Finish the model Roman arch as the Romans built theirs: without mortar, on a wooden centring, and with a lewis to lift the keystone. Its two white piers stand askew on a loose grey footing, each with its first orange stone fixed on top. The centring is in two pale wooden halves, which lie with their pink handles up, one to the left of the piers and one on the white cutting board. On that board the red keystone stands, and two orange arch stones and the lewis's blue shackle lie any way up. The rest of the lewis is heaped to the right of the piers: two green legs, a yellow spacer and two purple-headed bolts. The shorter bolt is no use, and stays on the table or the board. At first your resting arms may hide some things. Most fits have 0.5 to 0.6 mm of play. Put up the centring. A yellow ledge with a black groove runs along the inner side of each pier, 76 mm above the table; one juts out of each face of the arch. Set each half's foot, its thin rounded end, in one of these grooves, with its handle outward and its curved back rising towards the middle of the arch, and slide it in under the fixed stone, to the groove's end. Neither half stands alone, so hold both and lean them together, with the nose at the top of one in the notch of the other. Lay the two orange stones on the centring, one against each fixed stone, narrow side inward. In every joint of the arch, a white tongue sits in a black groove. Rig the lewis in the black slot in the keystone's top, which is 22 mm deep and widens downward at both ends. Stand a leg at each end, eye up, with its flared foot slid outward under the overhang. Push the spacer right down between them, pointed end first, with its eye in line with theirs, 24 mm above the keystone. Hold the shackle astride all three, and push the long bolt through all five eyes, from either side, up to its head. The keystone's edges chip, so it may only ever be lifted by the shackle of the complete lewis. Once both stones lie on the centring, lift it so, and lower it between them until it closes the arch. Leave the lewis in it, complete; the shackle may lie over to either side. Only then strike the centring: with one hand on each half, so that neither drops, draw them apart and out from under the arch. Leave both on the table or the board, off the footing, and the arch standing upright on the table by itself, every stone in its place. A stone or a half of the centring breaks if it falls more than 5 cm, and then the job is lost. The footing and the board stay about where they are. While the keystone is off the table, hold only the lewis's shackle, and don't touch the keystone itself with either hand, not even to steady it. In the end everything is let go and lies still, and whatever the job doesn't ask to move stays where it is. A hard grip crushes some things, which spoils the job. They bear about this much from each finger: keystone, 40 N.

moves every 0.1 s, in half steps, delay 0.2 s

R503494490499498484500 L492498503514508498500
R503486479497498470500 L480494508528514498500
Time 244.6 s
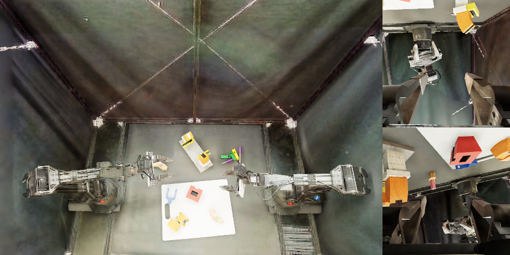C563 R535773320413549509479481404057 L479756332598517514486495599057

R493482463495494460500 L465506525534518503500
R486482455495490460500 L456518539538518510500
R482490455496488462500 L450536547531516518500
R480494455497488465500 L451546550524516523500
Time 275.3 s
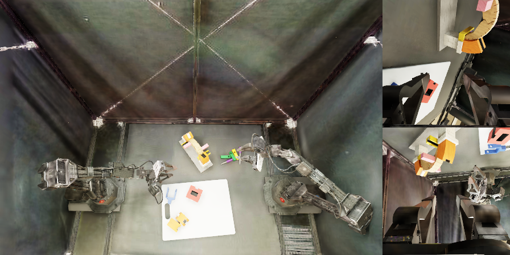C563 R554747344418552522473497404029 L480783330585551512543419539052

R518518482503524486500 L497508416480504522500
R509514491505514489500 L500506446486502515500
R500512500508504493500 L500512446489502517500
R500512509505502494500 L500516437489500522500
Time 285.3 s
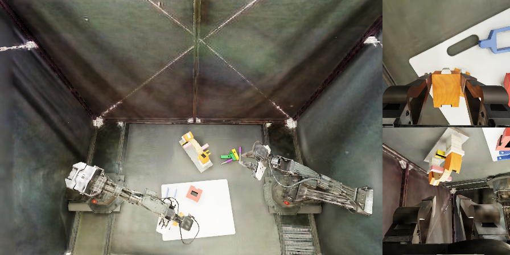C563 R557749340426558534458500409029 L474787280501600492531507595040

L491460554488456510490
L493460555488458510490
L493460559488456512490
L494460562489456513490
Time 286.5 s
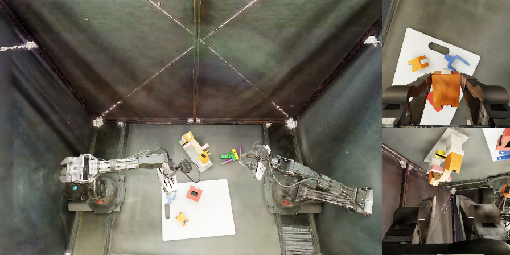C563 R557749340426558534458500409029 L472766311497596473454523586040

L512492553491472509490
L514496554491472509490
L522494560488468510490
L517498551491474509490
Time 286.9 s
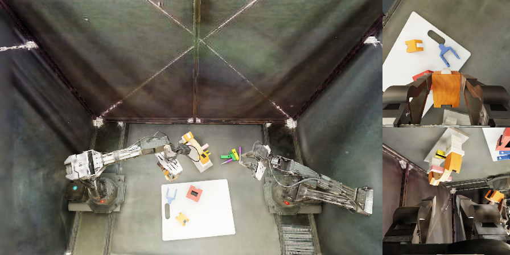C563 R557749340426558534458500409029 L474762323499594467433524570040

L518498558491472509490
L526498562488468510490
L520502550489474508490
L521502557491472509490
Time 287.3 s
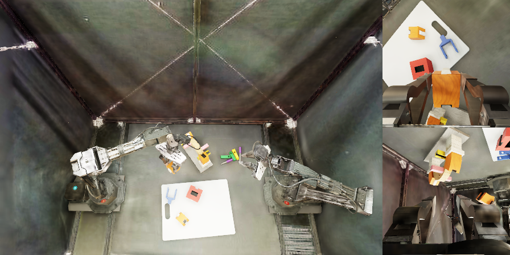C563 R557749340426558534458500409029 L478760332501593463420524556040

L529502563488466510490
L524504547490474506490
L523506553489472508490
L531506560488466510490
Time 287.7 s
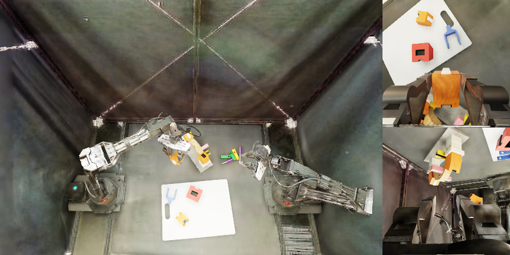C563 R557749340426558534458500409029 L482759342505591459411522539040

L538508572488460512490
L539510575488458512490
L539512570488458512490
L538512568488458510490
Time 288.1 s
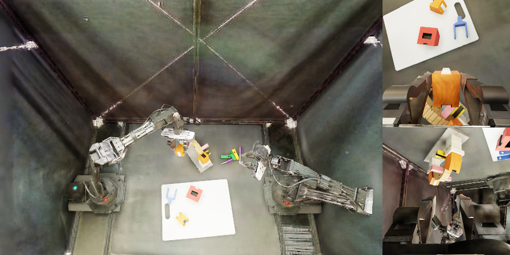C563 R557749340426558534458500409029 L487758351509590456404519519040

L536514562487460509490
L535518560487460509490
L533518554487458509490
L530518548488458510490
